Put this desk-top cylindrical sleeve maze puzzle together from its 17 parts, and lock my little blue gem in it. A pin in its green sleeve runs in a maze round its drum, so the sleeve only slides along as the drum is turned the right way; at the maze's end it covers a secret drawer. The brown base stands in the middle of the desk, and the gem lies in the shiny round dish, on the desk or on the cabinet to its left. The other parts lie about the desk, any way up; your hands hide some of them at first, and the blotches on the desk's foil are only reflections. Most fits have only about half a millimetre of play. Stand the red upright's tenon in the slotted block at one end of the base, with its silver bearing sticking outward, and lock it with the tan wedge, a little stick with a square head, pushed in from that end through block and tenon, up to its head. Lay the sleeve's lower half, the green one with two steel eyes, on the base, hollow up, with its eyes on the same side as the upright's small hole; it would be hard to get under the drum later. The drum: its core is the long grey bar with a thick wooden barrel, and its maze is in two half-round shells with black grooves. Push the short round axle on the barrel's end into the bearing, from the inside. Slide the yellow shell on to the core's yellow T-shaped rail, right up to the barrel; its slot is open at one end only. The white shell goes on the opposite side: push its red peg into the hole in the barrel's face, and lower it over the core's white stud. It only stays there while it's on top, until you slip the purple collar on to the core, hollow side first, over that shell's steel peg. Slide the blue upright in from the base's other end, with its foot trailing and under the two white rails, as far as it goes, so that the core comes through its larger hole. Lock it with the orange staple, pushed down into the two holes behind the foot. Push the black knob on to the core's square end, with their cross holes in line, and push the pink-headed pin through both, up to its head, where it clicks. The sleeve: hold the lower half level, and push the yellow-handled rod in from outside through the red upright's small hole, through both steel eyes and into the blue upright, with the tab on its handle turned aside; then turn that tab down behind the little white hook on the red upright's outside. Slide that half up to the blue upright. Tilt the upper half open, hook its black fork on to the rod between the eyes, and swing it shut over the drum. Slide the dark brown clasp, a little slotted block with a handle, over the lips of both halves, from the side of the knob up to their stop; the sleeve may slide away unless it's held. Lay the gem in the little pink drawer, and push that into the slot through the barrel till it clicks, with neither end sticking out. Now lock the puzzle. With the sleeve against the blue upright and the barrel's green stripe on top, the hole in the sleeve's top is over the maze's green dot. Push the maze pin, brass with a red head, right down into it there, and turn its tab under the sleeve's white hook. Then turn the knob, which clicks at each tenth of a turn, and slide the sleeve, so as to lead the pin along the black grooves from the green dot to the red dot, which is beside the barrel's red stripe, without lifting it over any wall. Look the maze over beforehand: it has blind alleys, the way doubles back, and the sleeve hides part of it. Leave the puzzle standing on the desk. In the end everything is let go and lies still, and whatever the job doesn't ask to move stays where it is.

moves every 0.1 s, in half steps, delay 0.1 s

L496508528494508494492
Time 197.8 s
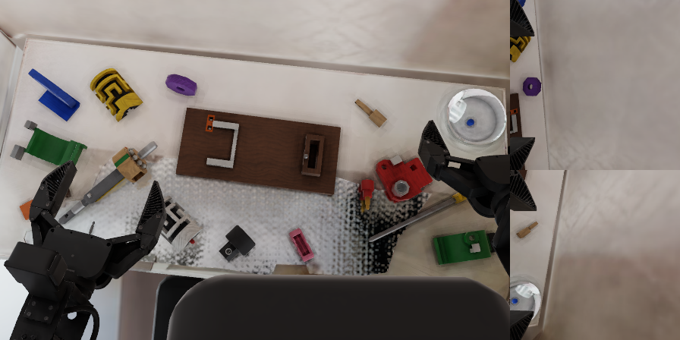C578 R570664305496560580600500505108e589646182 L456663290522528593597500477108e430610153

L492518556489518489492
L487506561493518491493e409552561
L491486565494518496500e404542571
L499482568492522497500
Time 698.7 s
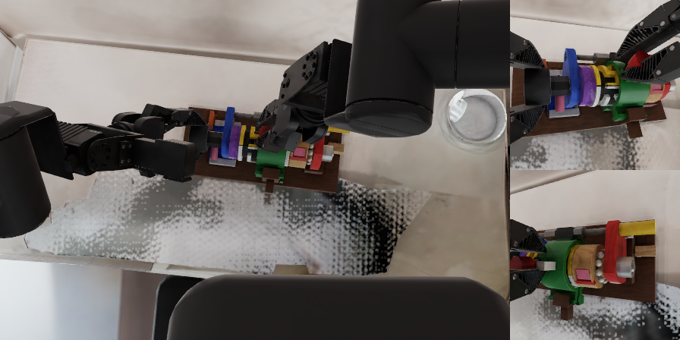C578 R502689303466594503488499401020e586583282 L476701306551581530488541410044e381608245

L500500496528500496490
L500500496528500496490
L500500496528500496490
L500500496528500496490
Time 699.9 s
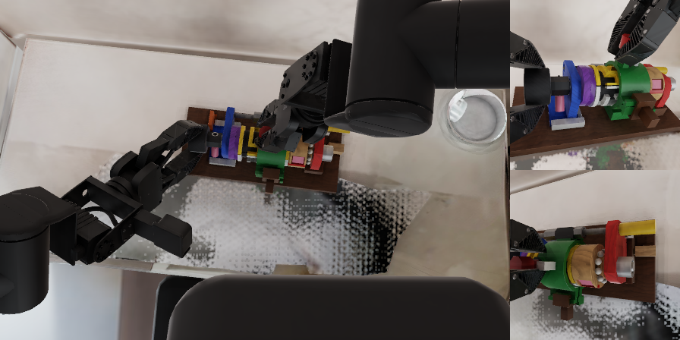C578 R502689303466594503488499401020e586583282 L476701307555552565492581442044e381612238

R500498500
R500498500496502500490
R494498502
R488498503
R484500503
R480498502
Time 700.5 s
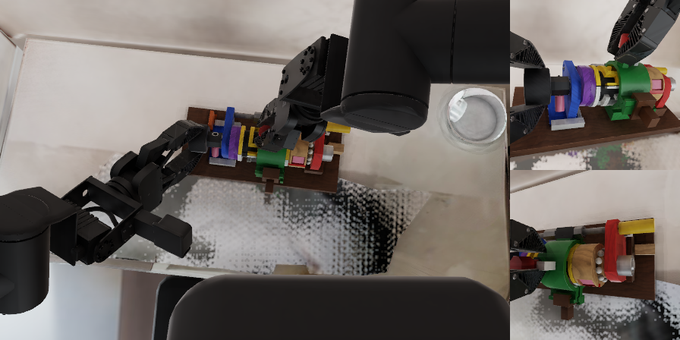C578 R502689303467595501487497401020e585583283 L476700307555552566493581442044e381612238

R478498502
R500500500500500500490
R500500500
hold
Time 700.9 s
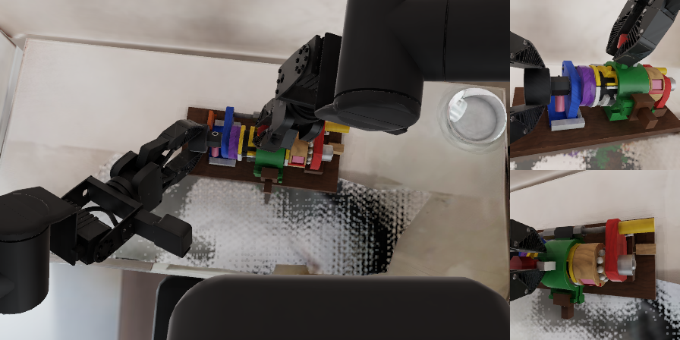C578 R502689303468595501487496401020e584583283 L476700307555552566493581442044e381612238

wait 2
R496498502
R496496502
R496498502
R496498502
R496498502
R496498502
R496498502
R496498502
R496498502
R496498502
R498496502500498502490
R500496504500498504490
R500496504
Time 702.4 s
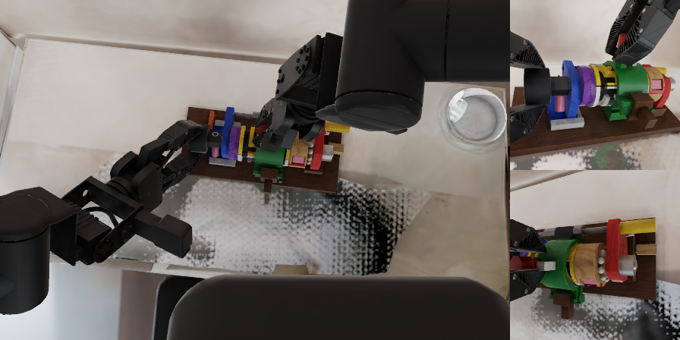C578 R501689303467595500487496401020e584583283 L476700307555552565493581442044e381612238

R500496504
R500496502
R500496502
R500498502
R500498504
R500496504
R500496502
hold
R500498502
R500498504
R500498504
R500496502
R500496502
R500498502
R500498504
R500498504
R500496502
R500496502
R500498502
R500498504
R500498504
R500496502
R500496502
R500498502
R498496504
R498496504
R492496503
R488496505
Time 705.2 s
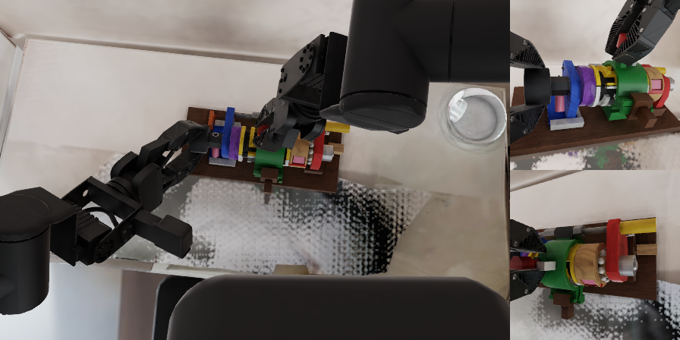C578 R501689303467594500488496401020e585583283 L476700307555552565493581442044e381612238

R484496505
R482496505
R484496505
R490498503
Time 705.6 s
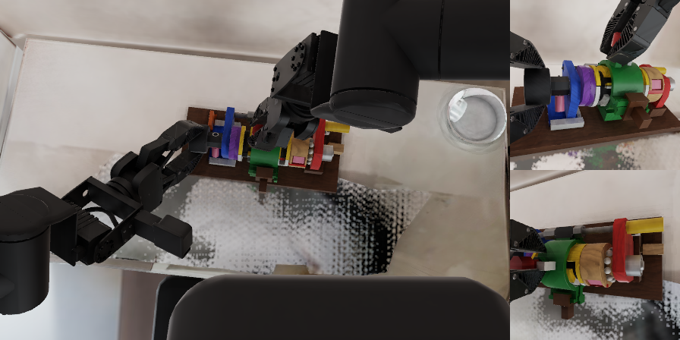C578 R499689303467594500488496401020e583583283 L476700307555552565493581442044e381612238

R496498504
R498498504
R496496504
R496496504
R496496504
R496498502
R498498502
R498498502
R498496502
R498498502
R498498502
R498498502
R498498502
R498498502
R498498502
R498498502
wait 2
L500500500500500500533
L500500500500500500533
